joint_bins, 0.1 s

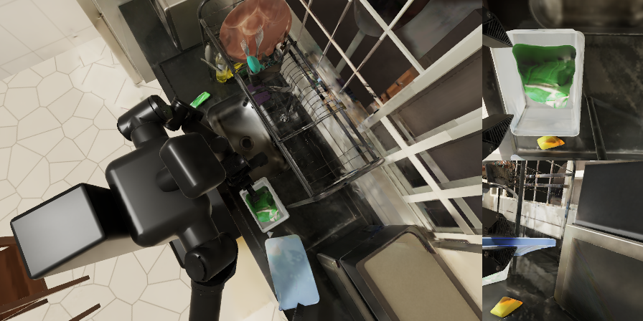R joints 48 -47 -53 -64 -58 60 91, 156 -577 251, 78 59 -22, -5 -29 -96, 11. L joints -19 27 -62 -124 115 16 77, 222 -103 160, 9 -46 -89, 3 -89 46, 83. Camera 118 -183 1310, 12 21 -97, 87 -49 0

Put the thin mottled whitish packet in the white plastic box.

128 128 128 128 128 128 128 0 126 133 127 128 127 135 123 206
